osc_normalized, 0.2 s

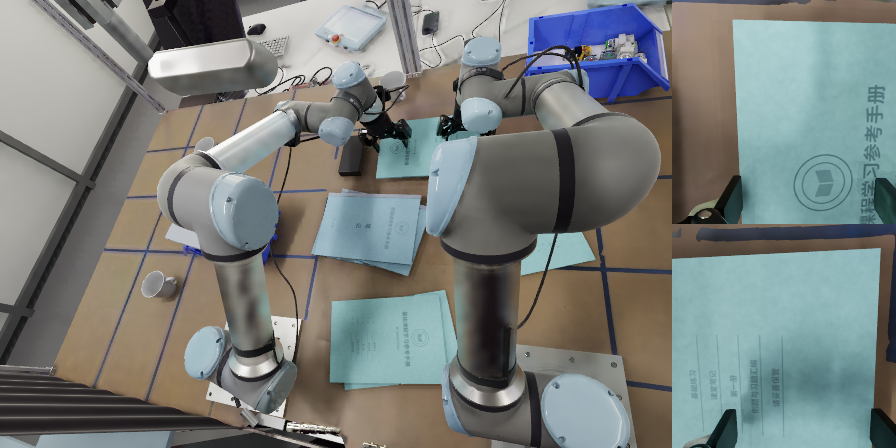R 660 -182 54, 0 15 -99, 0 -99 -15, 88. L 660 22 55, 1 -16 -99, 0 -99 16, 88. Camera 4 -215 927, 39 37 -84, 15 -93 -34

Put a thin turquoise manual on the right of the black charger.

[0.000, 0.004, -0.042, 0.000, 0.000, 0.000, -1.00, 0.004, 0.003, -0.042, 0.000, 0.000, 0.000, -0.99]
